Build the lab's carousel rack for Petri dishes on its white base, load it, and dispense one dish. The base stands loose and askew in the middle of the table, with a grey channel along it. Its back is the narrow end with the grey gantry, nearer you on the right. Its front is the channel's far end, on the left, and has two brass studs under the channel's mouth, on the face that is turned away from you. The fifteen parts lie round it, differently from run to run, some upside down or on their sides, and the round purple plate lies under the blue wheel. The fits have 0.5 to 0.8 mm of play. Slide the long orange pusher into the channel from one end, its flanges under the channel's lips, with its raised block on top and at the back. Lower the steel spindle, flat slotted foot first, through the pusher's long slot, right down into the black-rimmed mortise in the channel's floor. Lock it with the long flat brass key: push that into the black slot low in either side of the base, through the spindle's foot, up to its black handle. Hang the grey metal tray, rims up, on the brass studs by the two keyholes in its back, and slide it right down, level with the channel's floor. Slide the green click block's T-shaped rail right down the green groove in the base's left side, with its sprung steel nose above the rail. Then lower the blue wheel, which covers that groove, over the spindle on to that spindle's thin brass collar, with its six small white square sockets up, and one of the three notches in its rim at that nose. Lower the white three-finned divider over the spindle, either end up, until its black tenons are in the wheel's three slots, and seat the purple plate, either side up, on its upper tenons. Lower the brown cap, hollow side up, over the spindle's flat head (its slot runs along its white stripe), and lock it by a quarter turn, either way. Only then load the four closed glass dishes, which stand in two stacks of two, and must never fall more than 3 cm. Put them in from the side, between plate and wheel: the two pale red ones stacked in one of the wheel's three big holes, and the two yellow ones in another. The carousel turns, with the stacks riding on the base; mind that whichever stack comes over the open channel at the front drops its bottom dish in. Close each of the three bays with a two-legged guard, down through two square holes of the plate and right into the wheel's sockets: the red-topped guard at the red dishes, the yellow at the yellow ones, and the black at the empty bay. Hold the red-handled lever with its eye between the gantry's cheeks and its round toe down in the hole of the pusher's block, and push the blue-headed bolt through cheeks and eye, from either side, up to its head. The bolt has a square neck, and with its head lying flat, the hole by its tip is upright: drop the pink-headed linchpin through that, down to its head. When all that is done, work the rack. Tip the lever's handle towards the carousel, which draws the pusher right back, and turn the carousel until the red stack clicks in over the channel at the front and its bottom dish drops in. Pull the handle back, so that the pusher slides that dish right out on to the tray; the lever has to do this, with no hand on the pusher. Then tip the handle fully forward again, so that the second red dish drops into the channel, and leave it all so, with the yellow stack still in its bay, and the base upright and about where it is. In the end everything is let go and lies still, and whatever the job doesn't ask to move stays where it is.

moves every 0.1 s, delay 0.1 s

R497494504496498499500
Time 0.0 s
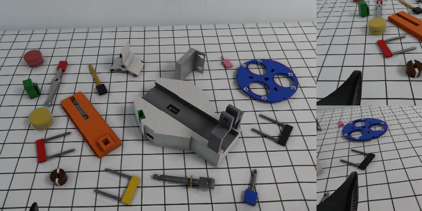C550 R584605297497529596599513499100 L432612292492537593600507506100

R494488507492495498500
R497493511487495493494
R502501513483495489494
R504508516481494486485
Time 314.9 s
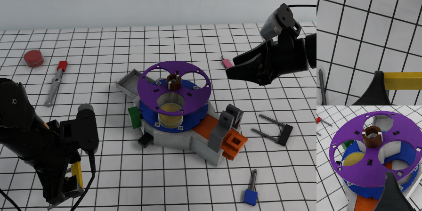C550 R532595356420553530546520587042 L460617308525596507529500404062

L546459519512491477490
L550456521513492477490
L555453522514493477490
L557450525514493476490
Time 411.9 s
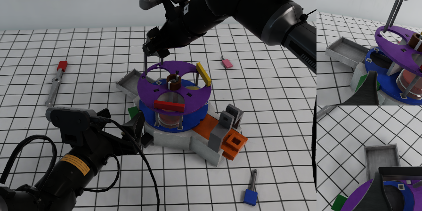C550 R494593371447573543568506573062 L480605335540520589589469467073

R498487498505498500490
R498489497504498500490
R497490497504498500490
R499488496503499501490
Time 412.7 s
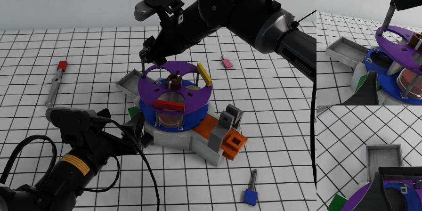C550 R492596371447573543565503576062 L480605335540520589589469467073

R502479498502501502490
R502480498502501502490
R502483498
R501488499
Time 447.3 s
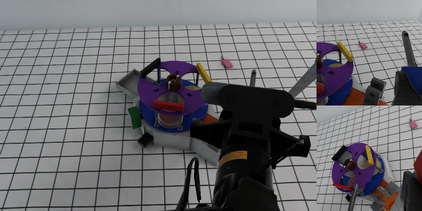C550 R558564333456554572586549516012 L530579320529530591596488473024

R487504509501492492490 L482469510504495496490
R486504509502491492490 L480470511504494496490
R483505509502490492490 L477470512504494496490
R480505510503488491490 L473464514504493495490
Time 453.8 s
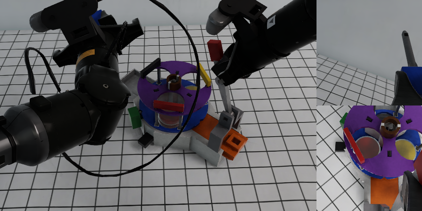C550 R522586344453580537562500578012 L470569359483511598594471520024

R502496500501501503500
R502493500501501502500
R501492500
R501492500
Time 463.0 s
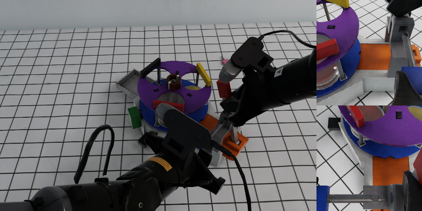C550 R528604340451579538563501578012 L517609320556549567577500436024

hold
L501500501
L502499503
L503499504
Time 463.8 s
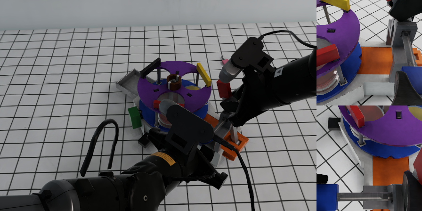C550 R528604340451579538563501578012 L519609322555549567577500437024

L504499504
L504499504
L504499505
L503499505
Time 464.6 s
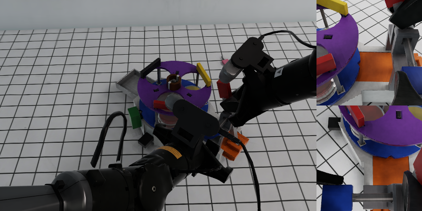C550 R528604340451579538563501578012 L521609324556549567577499437024

hold
R498499498 L502499502
R496499496 L503499504499500501490
R497498497 L504499504498499502490
R497499497 L504498503498499502490
R497500497 L502499502
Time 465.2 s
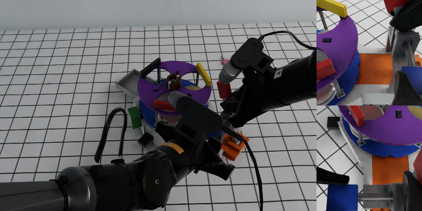C550 R528604339452579539563500578012 L522609326555551566577500436024

R497501497 L500499502
R497501497 L501500502500499499490
R497501497 L502500502501499498490
R497499497 L503500502502498497490
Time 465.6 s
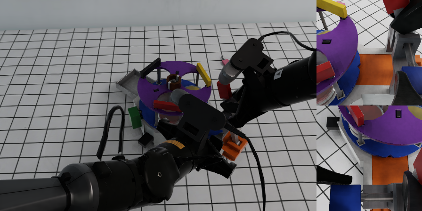C550 R528605339452579539563500578012 L522609326554551566577500437024

R497498497 L503500503503498497490
R497498497 L502500502502499498490
R497498497
R497499497 L500499502501501500490
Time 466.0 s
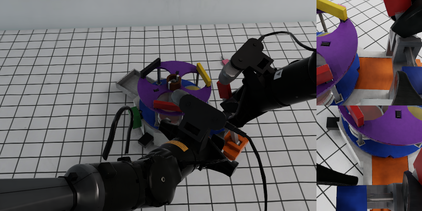C550 R528604339452579539563500578012 L523609327555549568578499438024

R497500497 L500499505500502501490
R497500497 L500499504
R497500497 L501499502
R497500497 L503499502
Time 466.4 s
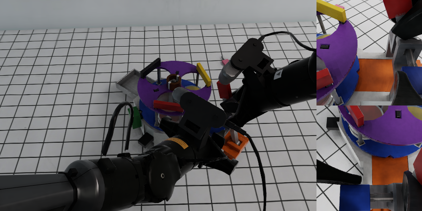C550 R528604339452579539563500578012 L523609328556550566577499436024

R497500497 L505499503501499501490
R498500497 L504499502
R498500498 L502499502
R498500498 L502499502
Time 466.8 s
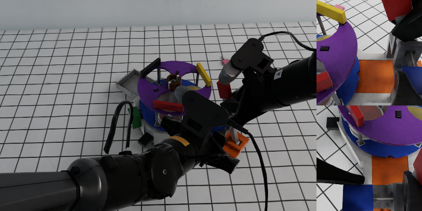C550 R528604339452579539563500577012 L524609328555550567577500436024

R498500498 L502499502
R498499499 L502499502
R498499499 L502499502
R498499499 L502498502
R498499499 L501499501
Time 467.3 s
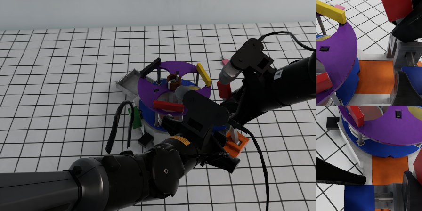C550 R528604339452579539563500577012 L524609329555550567578500437024

R498499499
hold
hold
hold
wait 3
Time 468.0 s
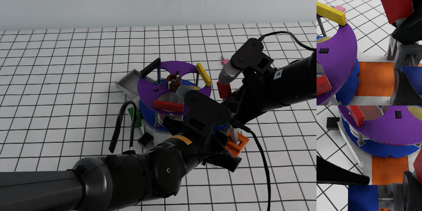C550 R528604339452579539563500578012 L525609329555550567578500437024

R498499498 L499499500499500500490
R497498497 L500499500498500500490
R497498497 L500499501
R498498498 L501499502497500500490
R498499498 L501499502
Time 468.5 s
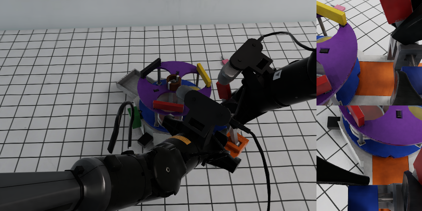C550 R528604339452579539563500577012 L524609328554551567578500437024

R498501498 L502499501
R498501498 L503500502499500499490
R498501499 L504500503500500498490
R498499498 L505500503501499497490
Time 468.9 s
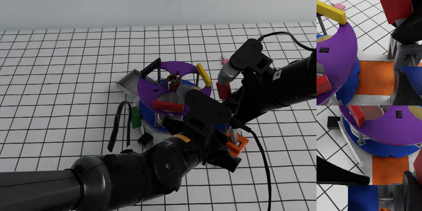C550 R528604339452579539563500577012 L524609328554551567578500437024

R498498498 L506500504502499497490
R498498498 L505500505502499498490
R498498498 L504499505
R498499498 L505499507500500499490
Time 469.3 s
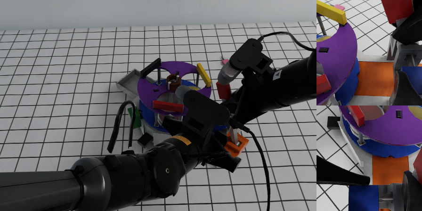C550 R528604339452579539563500577012 L524609329555550567578499437024

R498500498 L506499510500502500490
R498499498 L506499509
R498500499 L505499506
R498500499 L505499505500500500490
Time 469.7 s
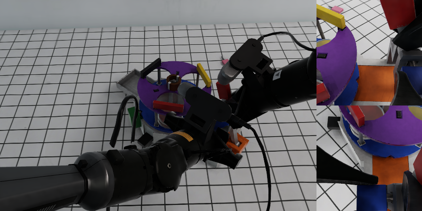C550 R528604339452579539563500577012 L525609330556550566577499436024

R498499499 L506499505500498500490
R498500499 L506499505
R499500499 L505498505
R498499499 L504499505
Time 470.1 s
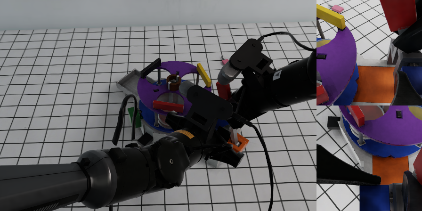C550 R528604339452579539563500577012 L526609330555551566578498437024

R498500498 L504499505
R499500498 L504499505
R499500498 L504498505
R499500498 L504499505
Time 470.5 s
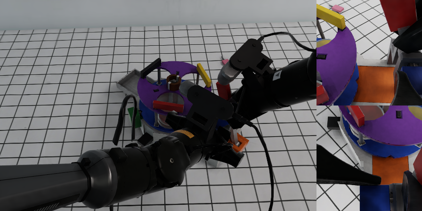C550 R528604339452579539564500577012 L526609330555551566578498437024

R499500499 L504499504
L503499504
L503498504
L503499504
L503499504
L503499504
L503499503
L502498503
L502499503
L502499503
L502498503
L502499503
L502499503
L502499503
L502499503
L502499503
R499500499500500500514 L502499503501500499514
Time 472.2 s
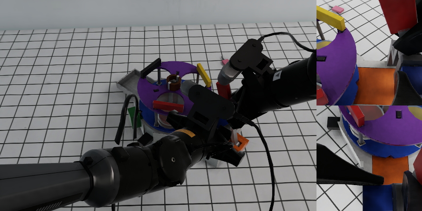C550 R528604339452579539564500577012 L526609331555551566578499437024

R499499499500500500512 L502499503501500499512
R499500500500500500507 L502499503501500500510
R503501502 L499502500
R503501502 L499503499
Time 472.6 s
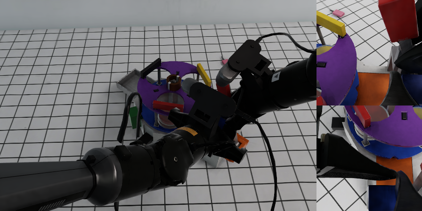C550 R527604338452579539563500578024 L527608332555549567578499437034

R503501502 L499502499
R509492497 L496496495
R515483492 L493491491
R521473487 L491486488
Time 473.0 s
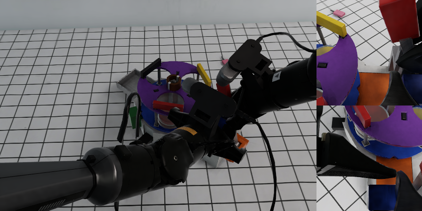C550 R528602337451578539563500578024 L526607332554549568578500438035

R525469485 L491485485
R532478488503506501504 L486486485498500500500
R538488494506510503500 L481486485499498499500
R537501519509515503509 L481493489499498498500
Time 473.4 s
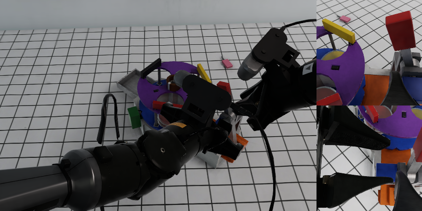C550 R534593329449577539563502578027 L522600330553548570580499439035

R531509539509516502507 L483499495500497497500
R526511551509516501500 L485503499501497497500
R523514556506514500505 L488504500502497497500
R521514557505513499505 L489503501502498496500
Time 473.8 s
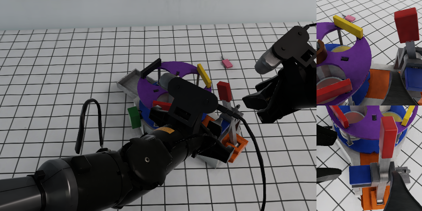C550 R538595339452572550572501569035 L518600328553546572581497442035

R519511558504512498500 L491503500502498496500
R518508545504510498500 L493502500501499497500
R519510544503510498500 L494502499501499496500
R521513547503510498500 L494503498500500495500
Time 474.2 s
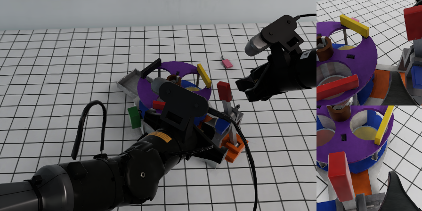C550 R538598351454571554577501564038 L517600329554542573582495443035

R523516553503511498500 L493504497500500494500
R522513542503510498500 L494503497500500496500
R523515542502510497500 L494502496500500496500
R523517545502510497500 L494502495501501495500
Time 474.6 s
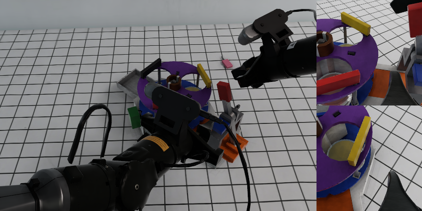C550 R539602362458571557581501559038 L516601328556540573582491443035

R525521551502511498500 L492503494500501493500
R524517539503509498500 L494502495500501494500
R525519539503509498500 L490501495501500492500
R525521542503510498500 L486500494502499490500
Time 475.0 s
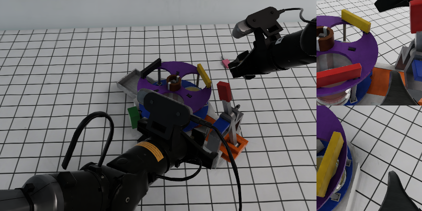C550 R540607372461571558584502554038 L514602327558536573581486442035

R527524548503511498500 L482501493502498488500
R526520537503509497500 L487500495501499491500
R526521536503509497500 L487499495501499492500
R526524538503509498500 L486498494501499491500
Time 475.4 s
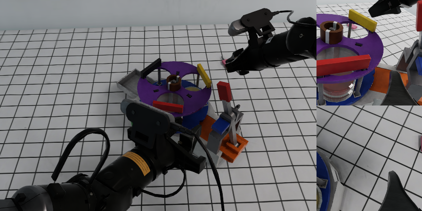C550 R541614382465571560587502548038 L510603326560528575580479444035

R528527543503510498500 L484499493502499490500
R527522534503508498500 L488499494501499492500
R526521530503507498500 L493499493500501494500
R525518528503507498500 L496500493499501496500
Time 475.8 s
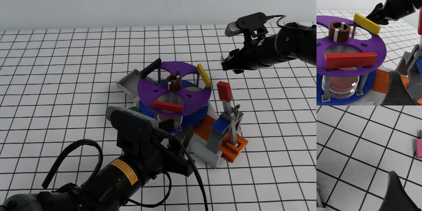C550 R542622390467572562590504543038 L507602325561521576578473444035

R525517528503507498500 L496501492499502497500
R525516525503506498500 L497501493499502497500
R525514522503506497500 L497501493499502497500
R524512519503505497500 L497501495
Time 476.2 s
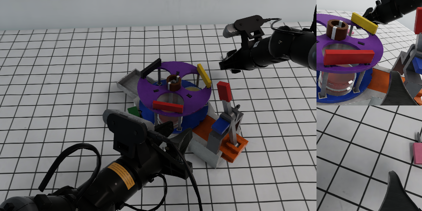C550 R543626395469572562591504541038 L506602324563520575576470443035

R523510518503505497500 L497501496
R522509517503504497500 L497501497
R521509516503504498500 L497501497
R521510516503504498500 L498501497
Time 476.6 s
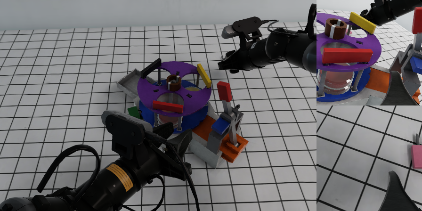C550 R543629398470571563592504540038 L506602323564520574576469443035

R522510514503504498500 L498500498
R522507513503504497500
R522504512503504497500
R522502511503504498500
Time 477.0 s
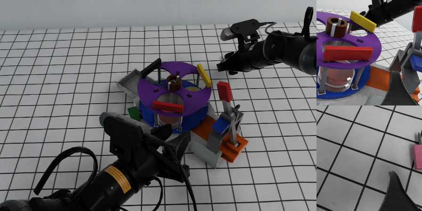C550 R543631399470572563592504540038 L506602322564519574576468443035

R522502510503504498500
R522503510503503497500
R519502509503503498500
R512502506502502498500
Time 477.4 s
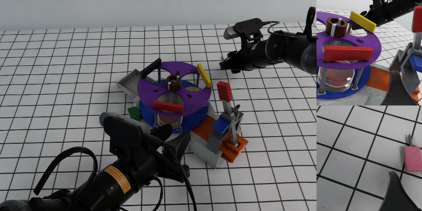C550 R547631401473571565593502537038 L506602322564519574576468443035

R505500503
hold
hold
hold
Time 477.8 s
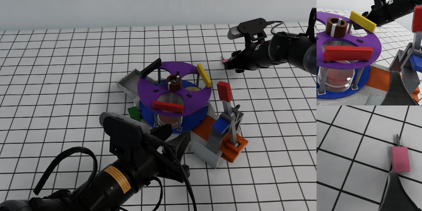C550 R548631402474571566593500537038 L506602322564519574576468443035

R497507506
R496513512
R497513511
R495514509
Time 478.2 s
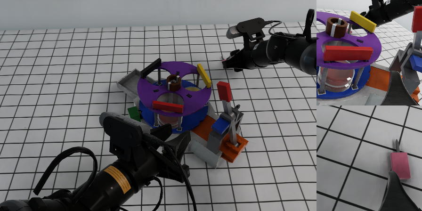C550 R548634405474570567593500536038 L506602322564519574576468443035

R494513508
R493512507
R493512504
R493511502497498500500
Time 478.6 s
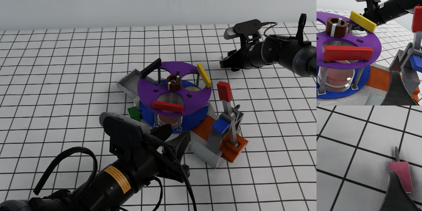C550 R548637409474569568594500535038 L506602322564519574576468443035

R493510501497498500500
R493508499
R494509499
R494509499
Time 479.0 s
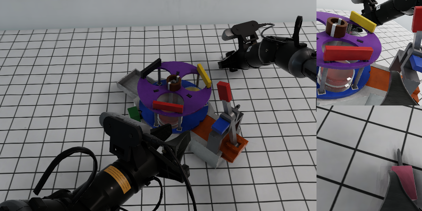C550 R547638410474569567593500536038 L506602322564519574576468443035

R494509499
R494507497
R495505496
R495503495
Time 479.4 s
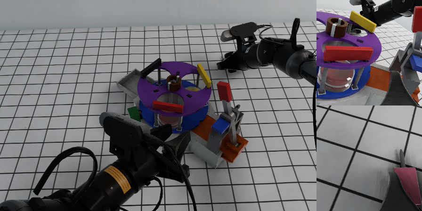C550 R547640411474569567593500536038 L506602322564519574576468443035

R495503496
R495503496
R496502496
R498502497499500500463
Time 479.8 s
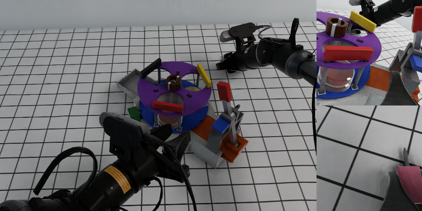C550 R546641411473570566593501537038 L506602322564519574576468443035

R500501499500500500463
R501501499500500500477
R500501499500500500482
R500501499500500500482
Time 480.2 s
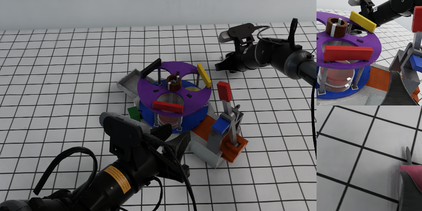C550 R545641410473570566593501537019 L506602322564519574576468443035

R500501499500500500482
hold
hold
hold
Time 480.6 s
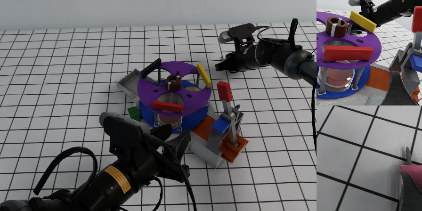C550 R545641410473570566593501537019 L506602322564519574576468443035

hold
R500489499500500501490
R500478498499501501490
R499472493496505506490
R496467488493509511490
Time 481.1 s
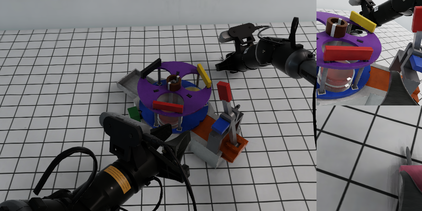C550 R545639409473572564593503536019 L506602322564519574576468443035

R496469485491513514490
R496475481489515515490
R496482479487516516490
R496485478487516516490
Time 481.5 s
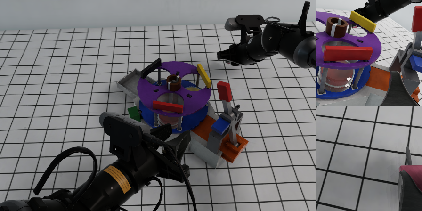C550 R545631403473575560596519520019 L506602322564519574576468443035

R496486478487516516490
R496485478487517516490
R496485477487517516490
R496485477487517516490
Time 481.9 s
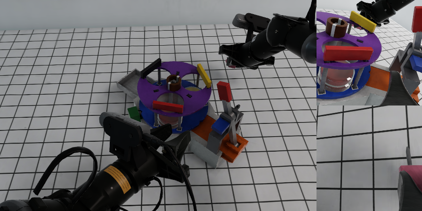C550 R545629396472580553594535497019 L506602322564519574576468443035

R496485477487517515490
R496485477487517515490
R496485476487517515490
R497485476487517515490
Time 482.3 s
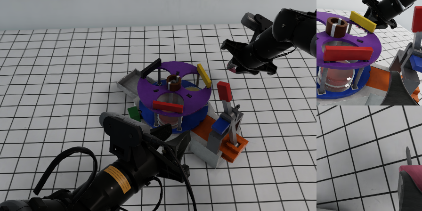C550 R543625388469583546585546475019 L506602322564519574576468443035

R497484476487518515490
R498484477487518515490
R499483477486518515490
R499482477486518515490
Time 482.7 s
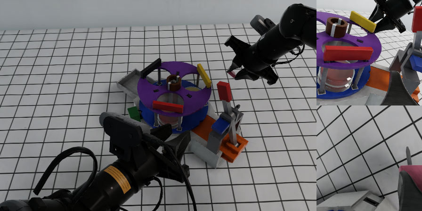C550 R542622380465585540571552452019 L506602322564519574576468443035

R498482476486518515490
R498481476487518515490
R497480476487518515490
R497480477487518516490
